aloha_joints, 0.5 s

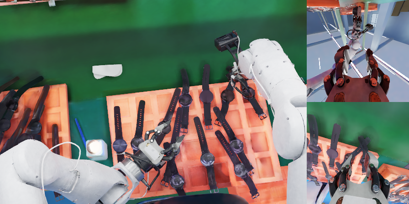R joints 22 -84 -89 -59 71 -13 34, 550 -270 82, 16 5 -99, 31 -95 0, 34. L joints -1 -76 60 -103 160 -29 -72, 373 -44 186, 60 -80 -2, 80 60 0, 45. Camera 191 37 1280, 24 -2 -97, -10 -99 0
[-0.026, -1.333, 1.048, -1.802, 2.799, -0.510, -1.254, 0.38, 0.387, -1.474, -1.559, -1.024, 1.239, -0.224, 0.588, 0.28]

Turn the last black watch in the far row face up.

[-0.026, -1.333, 1.048, -1.802, 2.799, -0.510, -1.254, 0.38, 0.391, -1.451, -1.593, -1.008, 1.165, -0.328, 0.593, 0.29]
